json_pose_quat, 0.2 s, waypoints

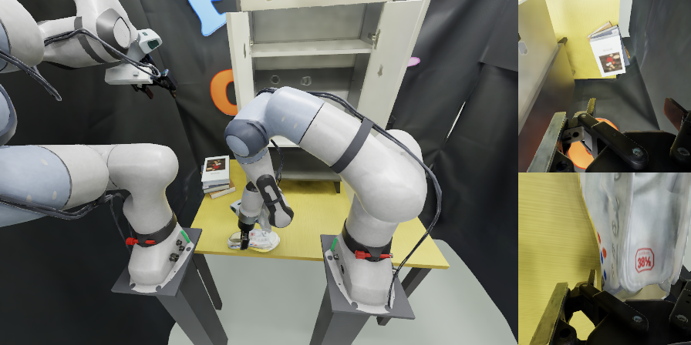R 199 107 24, -4 24 -97, -99 -16 0, 88. L 353 359 649, 48 -1 -88, 1 100 0, 88. Camera -382 -82 862, 80 12 -59, 11 -99 -6
{"right": {"position": [0.199, 0.107, 0.024], "rotation": [0.082, -0.756, 0.643, 0.094], "gripper": 0.088}, "left": {"position": [0.353, 0.359, 0.649], "rotation": [0.247, 0.006, 0.969, -0.002], "gripper": 0.088}}

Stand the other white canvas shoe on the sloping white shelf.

{"right": {"position": [0.197, 0.108, 0.031], "rotation": [0.085, -0.761, 0.636, 0.099]}}
